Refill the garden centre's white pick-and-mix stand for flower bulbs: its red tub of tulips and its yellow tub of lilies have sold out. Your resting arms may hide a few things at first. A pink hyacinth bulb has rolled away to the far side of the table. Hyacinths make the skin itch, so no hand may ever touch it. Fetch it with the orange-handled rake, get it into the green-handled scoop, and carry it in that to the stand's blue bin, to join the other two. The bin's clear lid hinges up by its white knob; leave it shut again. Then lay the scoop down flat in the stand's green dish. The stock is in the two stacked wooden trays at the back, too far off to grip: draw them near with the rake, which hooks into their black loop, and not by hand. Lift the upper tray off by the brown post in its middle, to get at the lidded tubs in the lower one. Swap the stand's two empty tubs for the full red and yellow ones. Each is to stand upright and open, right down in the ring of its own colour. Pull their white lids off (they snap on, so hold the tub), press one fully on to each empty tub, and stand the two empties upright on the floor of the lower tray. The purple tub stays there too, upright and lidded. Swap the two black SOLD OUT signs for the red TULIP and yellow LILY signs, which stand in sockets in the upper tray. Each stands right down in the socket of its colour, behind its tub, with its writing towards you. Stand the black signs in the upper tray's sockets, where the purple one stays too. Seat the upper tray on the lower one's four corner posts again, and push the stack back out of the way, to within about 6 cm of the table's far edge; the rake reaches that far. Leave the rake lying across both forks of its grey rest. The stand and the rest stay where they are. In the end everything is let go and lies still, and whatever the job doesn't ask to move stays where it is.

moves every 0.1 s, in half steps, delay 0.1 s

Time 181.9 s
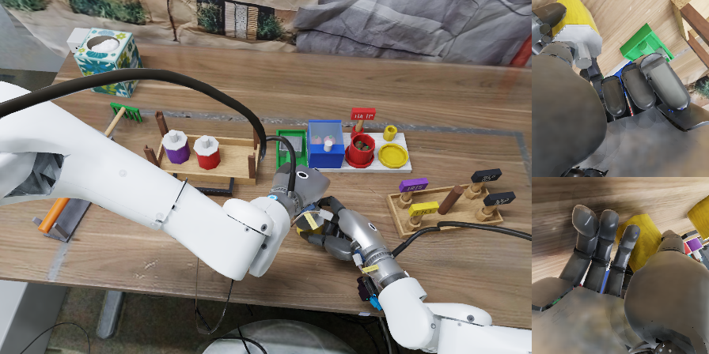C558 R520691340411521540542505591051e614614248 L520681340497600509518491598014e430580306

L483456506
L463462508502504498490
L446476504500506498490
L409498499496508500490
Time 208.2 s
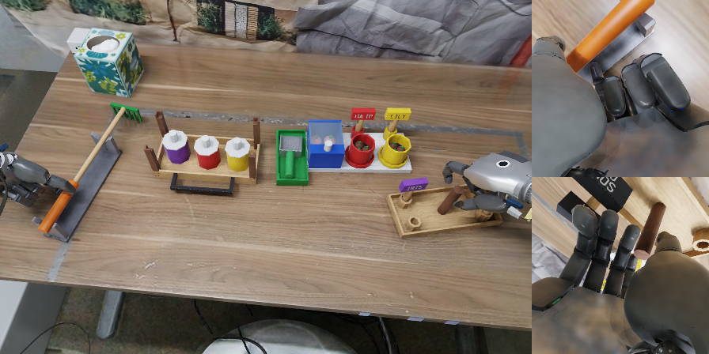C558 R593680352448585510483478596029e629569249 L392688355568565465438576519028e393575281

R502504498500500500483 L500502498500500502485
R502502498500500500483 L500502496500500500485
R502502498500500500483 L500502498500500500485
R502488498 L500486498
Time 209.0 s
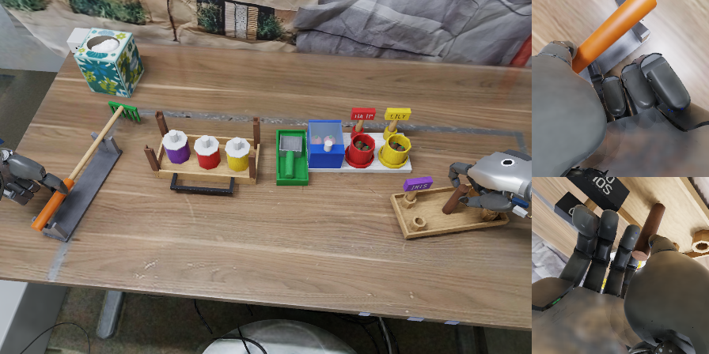C558 R594675351449586509482480596019e631566245 L391681354567564462436576515017e394570283

R481394510e510464457 L512386521473498507490
R454392521e505464469 L517374510469496507490
R432402527504502502490 L515376490467494507490
R401430530504504502490 L515394454471490507490
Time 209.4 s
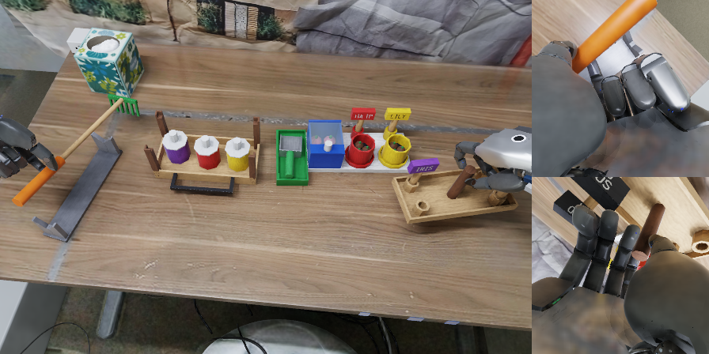C558 R590660352449586509483480597019e632561241 L394661354565557450433575499017e400562289

R379452533506504503490 L517410432475488507490
R364472530504500502490 L522428405476488504490
R364484524502500502490 L525438395478488504490
R362486526502500502490 L529448392480488502490
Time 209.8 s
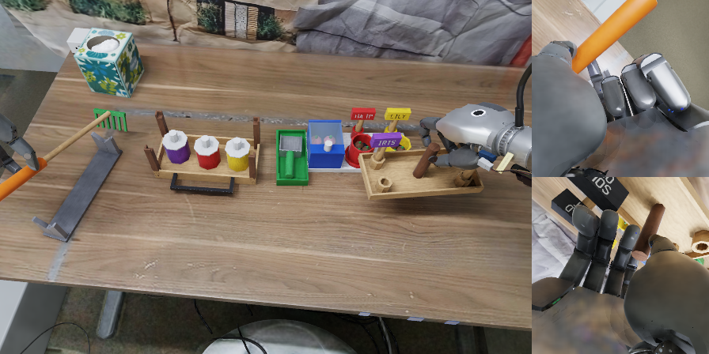C558 R569653359449585513489478597019e628557249 L398645339567551446431569479017e399550286

R362486528502502502490 L533452396482488502490
R362484528504500500490 L534466416488490501490
R360482529504500500490 L536480436492494499490
R360482529504500502490 L537494452e500462480
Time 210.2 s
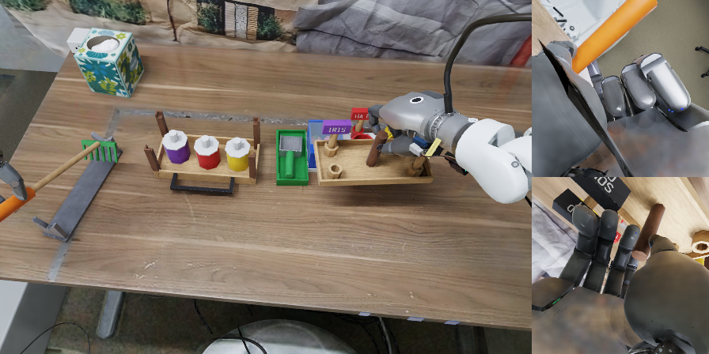C558 R546651365450585516493478597019e619556267 L404637321571546447432565466017e394542277

R358482529504500504490 L532500459498498502490
R363482532504502504490 L531506467
R363482532504504502490 L537512468502498502490
R363480532504504502490e402538560 L542518474504500502490
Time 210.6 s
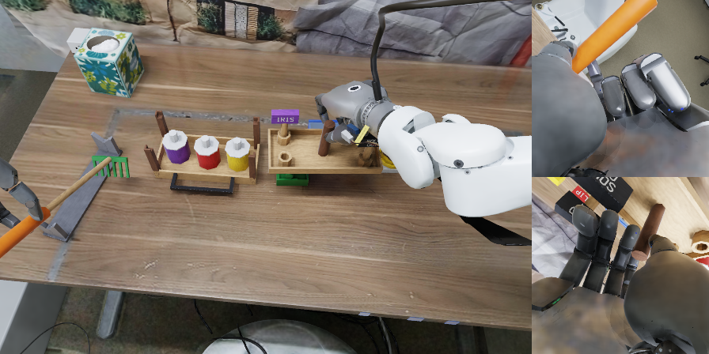C558 R519649371450585519497476597019e601560283 L413639312572545448433565464017e394537274

R360480531504502504490e399540551 L542520478506500501490
R364482530505502506490 L548526479506502499490
R366484530502504504490 L554528480508502499490
R369484532502506502490 L568536477508502499490
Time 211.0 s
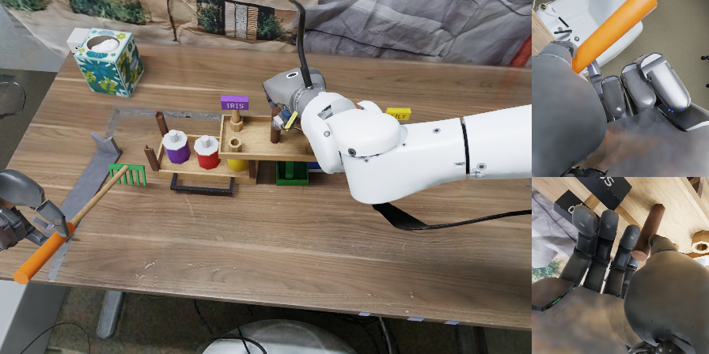C558 R495647377450584522500475597019e580566292 L423644308573548450433567467017e393536272

R367480532504504502490 L576544472510502499490
R372486529504504504490 L579548466510502501490
R378492529502506504490 L584550461510502501490
R406504522 L586548461508502499490e486534499
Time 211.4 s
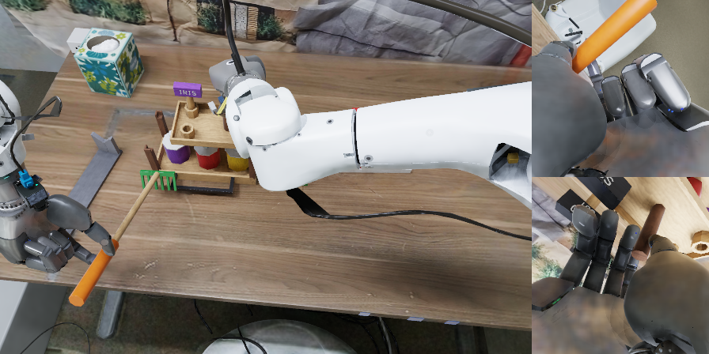C558 R471646383451583525504474596019e557571294 L440653304573552455433569472017e393537271

R429510515 L586548461508502499490e480552500
R465514512 L575538470508502495490
R485514508 L560524478506502495490
R494508503 L537514486
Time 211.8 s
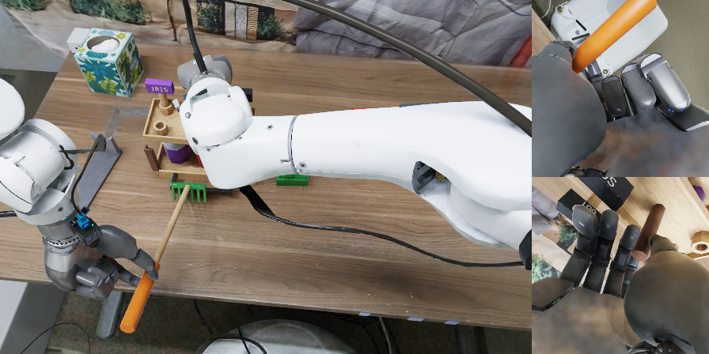C558 R462648385450583525505474596019e545574292 L452660299573553457434571476017e391542272

L523508490e494522499
R496496500 L512502497e491520495
R496496502 L510498499
R496496502 L506496499
